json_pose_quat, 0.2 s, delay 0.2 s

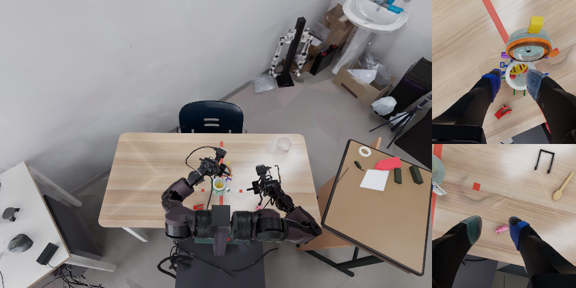R 259 -188 184, 41 10 -91, 25 -97 0, 30. L 338 21 215, 39 -21 -90, -49 -87 -1, 28. Camera -195 22 1337, 51 1 -86, 2 -100 0
{"right": {"position": [0.259, -0.188, 0.184], "rotation": [0.026, -0.969, -0.123, -0.213], "gripper": 0.030}, "left": {"position": [0.338, 0.021, 0.215], "rotation": [0.052, 0.942, -0.247, 0.223], "gripper": 0.028}}

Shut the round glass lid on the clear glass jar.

{"right": {"rotation": [0.025, -0.969, -0.124, -0.212]}, "left": {"position": [0.351, -0.006, 0.228], "rotation": [0.047, 0.945, -0.251, 0.203], "gripper": 0.029}}
